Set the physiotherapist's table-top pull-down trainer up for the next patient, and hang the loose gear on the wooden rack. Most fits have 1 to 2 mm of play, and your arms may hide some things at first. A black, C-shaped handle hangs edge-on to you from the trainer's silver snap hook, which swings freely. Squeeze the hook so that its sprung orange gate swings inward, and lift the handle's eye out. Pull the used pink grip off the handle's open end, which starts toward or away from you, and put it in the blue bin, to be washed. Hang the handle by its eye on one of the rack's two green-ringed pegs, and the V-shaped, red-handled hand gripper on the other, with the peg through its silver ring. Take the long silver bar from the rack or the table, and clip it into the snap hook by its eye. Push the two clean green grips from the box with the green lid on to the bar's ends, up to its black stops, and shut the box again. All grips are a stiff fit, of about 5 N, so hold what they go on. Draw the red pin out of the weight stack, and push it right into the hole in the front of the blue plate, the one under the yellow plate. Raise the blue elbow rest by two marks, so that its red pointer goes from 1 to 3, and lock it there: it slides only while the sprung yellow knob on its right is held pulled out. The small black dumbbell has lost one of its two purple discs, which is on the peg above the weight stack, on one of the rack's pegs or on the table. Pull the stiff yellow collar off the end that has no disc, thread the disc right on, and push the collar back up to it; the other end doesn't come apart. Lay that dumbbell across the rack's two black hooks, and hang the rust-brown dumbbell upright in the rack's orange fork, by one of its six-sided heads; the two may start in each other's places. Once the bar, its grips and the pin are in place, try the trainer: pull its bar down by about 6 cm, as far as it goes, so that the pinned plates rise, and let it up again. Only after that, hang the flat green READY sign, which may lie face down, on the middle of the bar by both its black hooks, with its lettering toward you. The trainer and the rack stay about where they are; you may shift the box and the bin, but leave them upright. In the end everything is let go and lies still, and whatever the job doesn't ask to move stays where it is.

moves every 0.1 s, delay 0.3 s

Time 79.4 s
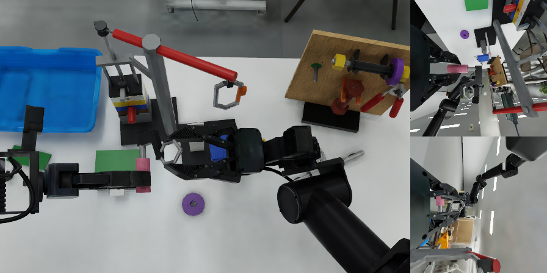C570 R484662301406469489493487599040e569646244 L476681293591539512540409488026e388623220

L500502489
L499501496
hold
hold
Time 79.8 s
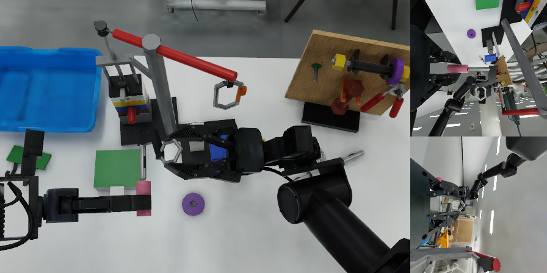C570 R484662301406468489493487599040e569646244 L476682283591539511540409489026e385620214

hold
R505502503499503499490
R509504505498506499490
R522512508494514497490 L495503505501499502490
R531517513491520495490 L491506510502497504490
R545525515488525494490 L480513522503494510490
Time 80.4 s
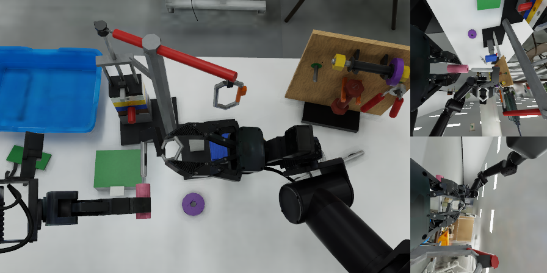C570 R485662303405469493496487599040e572646242 L476682283591539511540409489026e385619213

R549526519486529494490 L472519530503493514490
R552528520486530494490 L464522539504491516490
R552527521486529494490 L461524545505490518490
R551527525486529494490 L461524546505490519490
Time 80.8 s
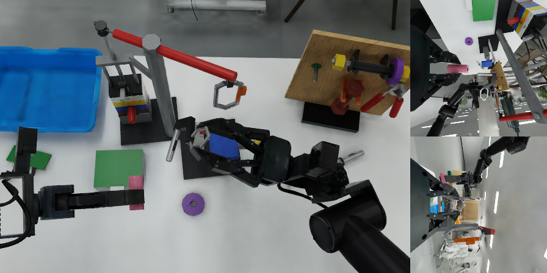C570 R499668311407475528529501596040e587647230 L471687289586548517550414489026e384619214

R550527526486529493490 L462523546506490519490
R549527528487530494490 L462524546505490519490
R549525530487529494490 L463525545504490518490
R546527532487529494490 L464524547504491518490
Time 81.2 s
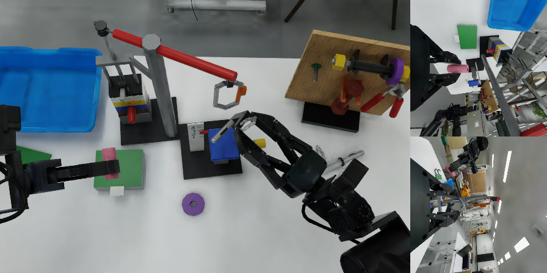C570 R523680325433496574573515567040e600644216 L452699310563569535576435492027e386621218

R546525535488530494490e486508496 L465524546504491519490
R539525534488528495490e477513501 L465523547504491519490
R534523532489527496490 L467523546504491518490
R526518528492522497490 L466523546504491518490
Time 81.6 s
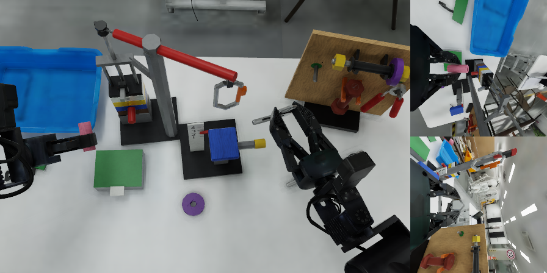C570 R545693338472517595595516525040e600644213 L435711328535582546592460501027e392626225

R518514525494517498490 L468523545503491518490
R512510517496511498490 L473520539502493516490
R506504512497507499490 L480516534502494513490
R503502506499504499490 L489524521501496507490
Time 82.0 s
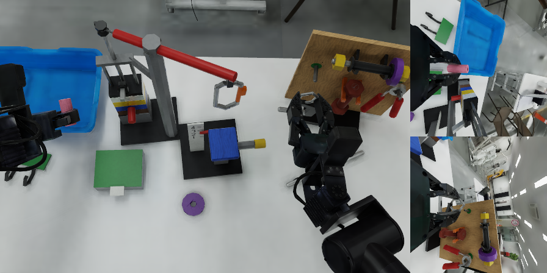C570 R557702348502530595599513493040e592648216 L420720344508584553598484511026e400631235

R500498503 L499534511500499503490
L501538502
L504535500
L503526500
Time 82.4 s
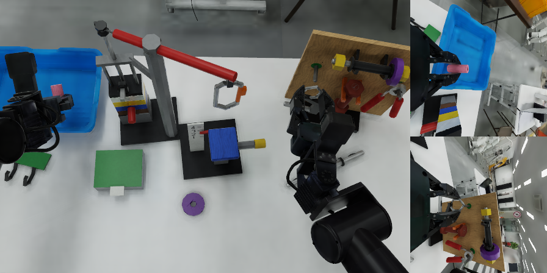C570 R560704352512534593598511484040e587650220 L412729356491583556598499517026e411634246

L503518500
L502507502
L502502501
L502499502
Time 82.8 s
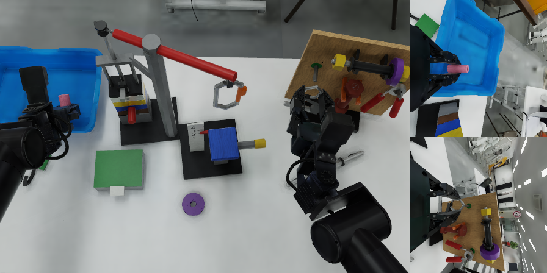C570 R560704352512533594598511484040e587650220 L412742355490583555598500517026e421636252

L502500501
L502500501
L502500500
hold
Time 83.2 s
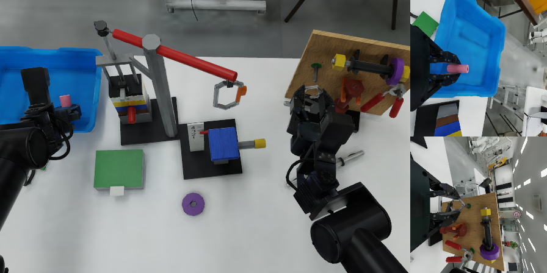C570 R560704352512533594598511484040e587650220 L412743356490583555598500518027e423636253

hold
L499501499
hold
hold
hold
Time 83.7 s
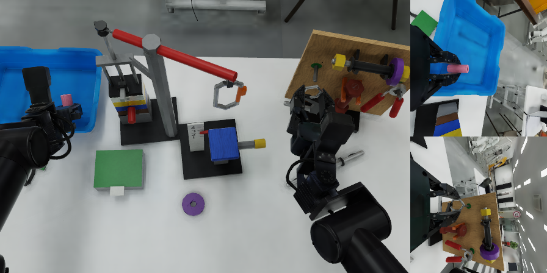C570 R560704352512533594598511484040e587650220 L413743356490583555599500517027e423636253

hold
R502501508 L501500500500500500514
R503502515500499500490 L500500500500500500510
R505501524 L500500500500500500508
R506502529
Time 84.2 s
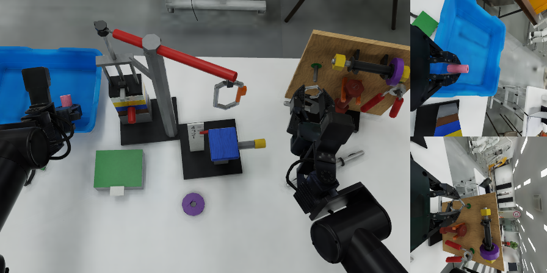C570 R560704352512533594598511484040e587650221 L413743356490583555598500517027e423636253

R504503522 L500493499
R503505513 L501485497
R502505505 L499467494
R501501502 L499454490
